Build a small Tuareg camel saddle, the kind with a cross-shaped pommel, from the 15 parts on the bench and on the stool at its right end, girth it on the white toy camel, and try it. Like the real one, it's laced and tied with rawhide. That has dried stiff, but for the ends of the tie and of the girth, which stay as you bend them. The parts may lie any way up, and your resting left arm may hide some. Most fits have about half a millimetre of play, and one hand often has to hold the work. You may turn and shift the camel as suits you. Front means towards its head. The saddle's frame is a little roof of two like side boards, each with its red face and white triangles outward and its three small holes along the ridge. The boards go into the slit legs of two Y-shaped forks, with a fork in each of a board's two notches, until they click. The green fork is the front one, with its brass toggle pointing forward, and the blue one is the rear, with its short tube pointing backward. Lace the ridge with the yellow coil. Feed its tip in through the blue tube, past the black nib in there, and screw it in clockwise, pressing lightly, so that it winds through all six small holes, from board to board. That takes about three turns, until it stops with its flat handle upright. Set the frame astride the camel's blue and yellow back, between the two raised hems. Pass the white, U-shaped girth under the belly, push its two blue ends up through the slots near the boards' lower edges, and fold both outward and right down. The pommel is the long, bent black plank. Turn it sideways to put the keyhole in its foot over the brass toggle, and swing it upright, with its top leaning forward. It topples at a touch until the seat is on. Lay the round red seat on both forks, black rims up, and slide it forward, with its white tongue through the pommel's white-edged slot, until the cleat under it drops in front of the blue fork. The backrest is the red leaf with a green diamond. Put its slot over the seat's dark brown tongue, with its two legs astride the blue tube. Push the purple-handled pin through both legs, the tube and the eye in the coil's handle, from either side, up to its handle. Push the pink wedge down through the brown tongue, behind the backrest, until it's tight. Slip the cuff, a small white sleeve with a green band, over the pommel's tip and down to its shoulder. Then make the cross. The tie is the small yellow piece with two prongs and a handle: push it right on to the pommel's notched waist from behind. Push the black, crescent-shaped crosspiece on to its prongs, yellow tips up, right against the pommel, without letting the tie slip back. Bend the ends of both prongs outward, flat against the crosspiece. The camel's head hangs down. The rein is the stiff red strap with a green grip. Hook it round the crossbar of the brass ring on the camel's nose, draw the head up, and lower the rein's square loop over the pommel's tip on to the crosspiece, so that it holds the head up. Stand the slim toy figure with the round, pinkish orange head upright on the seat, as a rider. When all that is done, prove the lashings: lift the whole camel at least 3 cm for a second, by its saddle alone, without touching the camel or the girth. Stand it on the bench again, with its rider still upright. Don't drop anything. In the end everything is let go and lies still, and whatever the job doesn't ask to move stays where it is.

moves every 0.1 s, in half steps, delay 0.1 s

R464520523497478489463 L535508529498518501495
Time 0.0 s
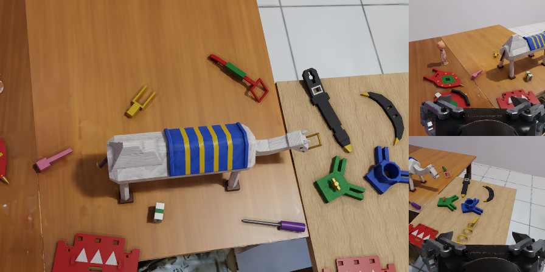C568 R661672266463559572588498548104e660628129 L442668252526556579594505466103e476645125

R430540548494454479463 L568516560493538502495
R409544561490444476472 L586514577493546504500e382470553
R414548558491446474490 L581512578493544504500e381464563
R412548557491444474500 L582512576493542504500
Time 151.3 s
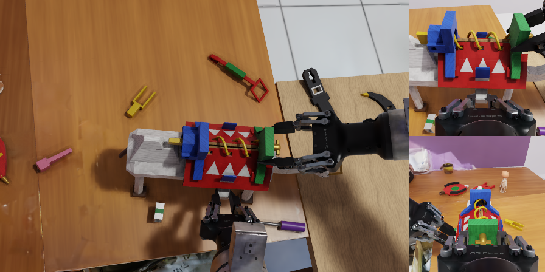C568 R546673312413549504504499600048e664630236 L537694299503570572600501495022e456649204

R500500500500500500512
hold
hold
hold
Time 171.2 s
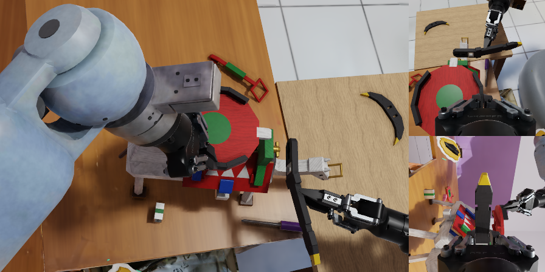C568 R560672294404499529501400500026e683610227 L527656298551586498493501400007e437602227

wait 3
R494500500
R489500501
R487500500
R489500501
R487498500498498499490
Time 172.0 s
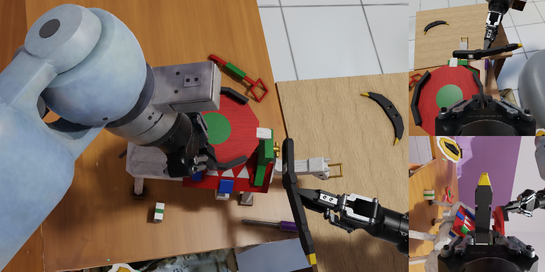C568 R558672294404499529500400499026e682611228 L527655298551586498493501400007e437602227

R491498502
R498498501
hold
hold
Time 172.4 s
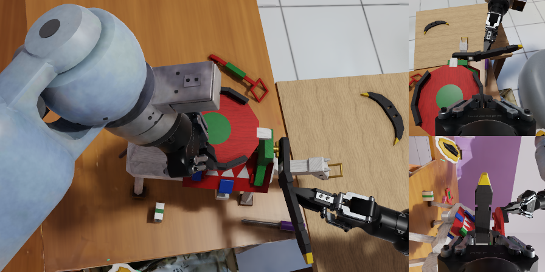C568 R557672294404500528500400500026e682611228 L527655298551586498493501400007e437602227

hold
hold
R501504498
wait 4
R496500501
R493500502502502501490
R494498500
R494498498
R496496499
R496496499
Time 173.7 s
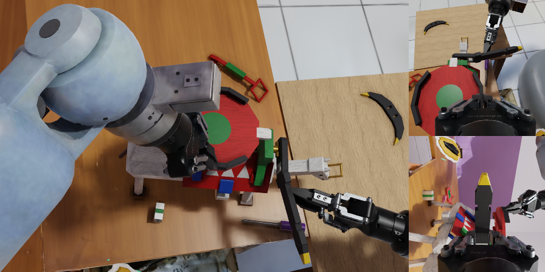C568 R557673294404500529500400500026e681611228 L527655298551586498493501400007e437602227

R496498499
hold
R498500501
R498502501
hold
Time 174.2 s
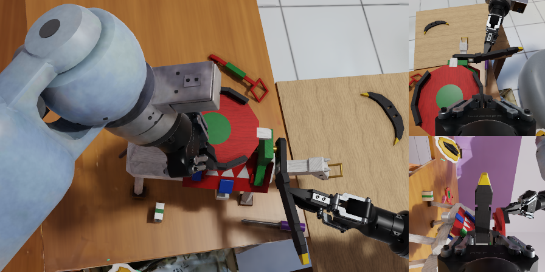C568 R556672294404499529501400499026e681611229 L527655298551586498493501400007e437602227

R498500499
R496500501
R491500502
R489500501
R487500500
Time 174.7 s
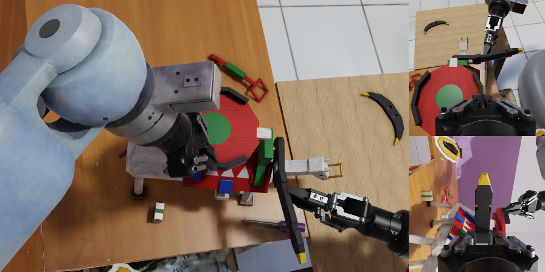C568 R555672295404499529501400499026e681612229 L527655298551586498493501400007e437602227

R487500500
R489500501
R494500500
hold
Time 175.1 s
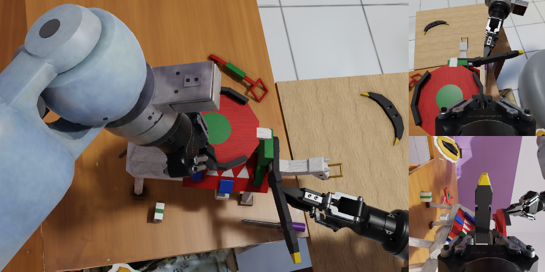C568 R553672295404499529501400499026e680612230 L527655298551586498493501400007e437602227

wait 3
R498500499501498498490
R498490501484498499490
R499480502466498501490
R502478501463500499490
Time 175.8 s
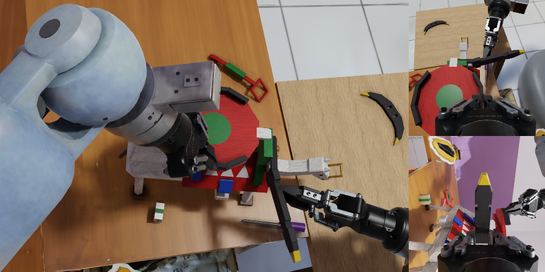C568 R552670295404502528501401512026e681610230 L527655298551586498493501400007e437602227

R501478502463500499490
R503478505462498501490
R503480505463498499490
R504480507463500499490
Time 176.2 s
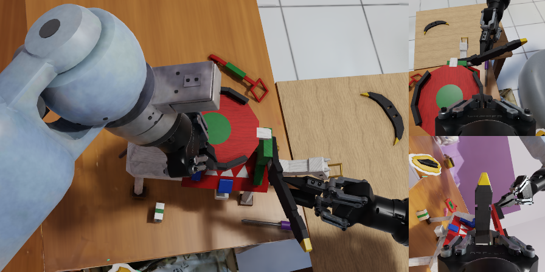C568 R552665296404509526502408539026e683606229 L527655298551586498493501400007e437602227

R503480509463500499490e507486496
R503482511462500501490e505490497
R505484512464500502490
R504486514465498500490
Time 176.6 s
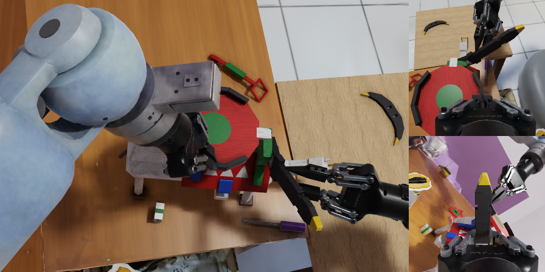C568 R552661298404515523503423564026e684602230 L527655298551586498493501400007e437602227

R506486516463498499490
R503486518463500499490
R503488520465500500490e496502507
R503490520465500500490e491510508
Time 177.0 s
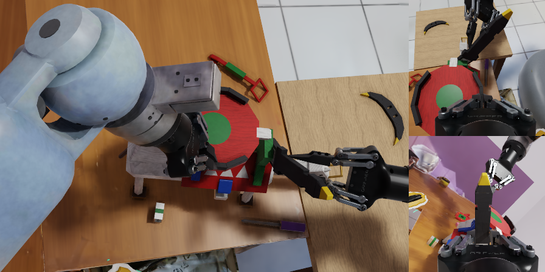C568 R552657301404520517503444583026e683600232 L527655298551586498493501400007e437602227

R504492522462500501490
R503494524462500501490
R503496524463500499490
R504498516480500498490
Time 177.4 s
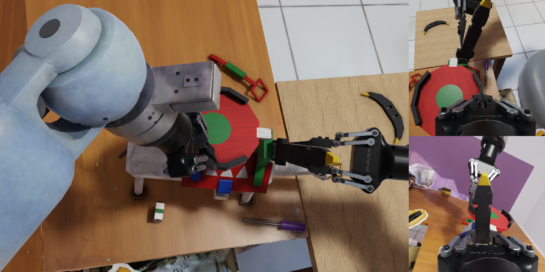C568 R553655305403523511504470595026e680600235 L527655298551586498493501400007e437602227

R502500513484498499490
R502500515477500501490
R504500516477500500490e489512509
R503502509488500499490e495512503
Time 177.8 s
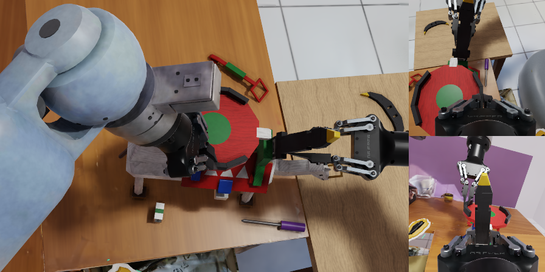C568 R553654307403524507503483599026e678601238 L527655298551586498493501400007e437602227

R503502509487500500490
R503502511483500501490
R502502513484500499490
R502502513484500499490
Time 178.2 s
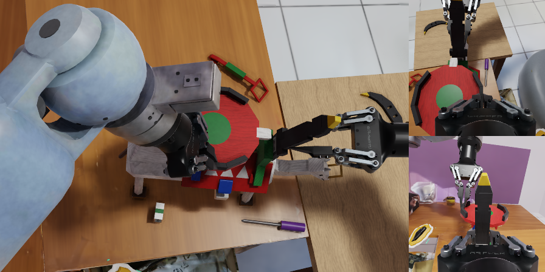C568 R553654309403524504503494600026e676602240 L527655298551586498493501400007e437602227

R502502509488500499490
R503504505
hold
hold
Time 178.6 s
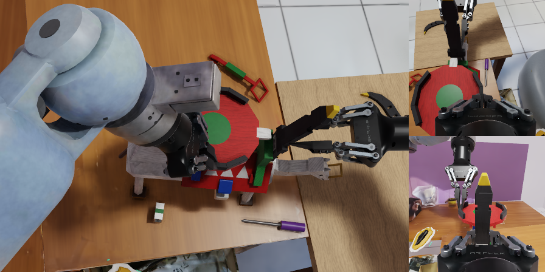C568 R553654310403524503503499600026e675602241 L527655298551586498493501400007e437602227

hold
L505508497501498504494
L509514497500498508494
L512516493502500509494
L509512497502500509494e500464513
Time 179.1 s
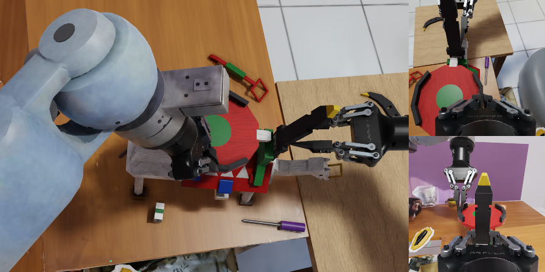C568 R553654310403524503503499600026e675602241 L529658297548588498494501400007e437601228

L505510497e495458509
L498510501
L496512501
L501512498
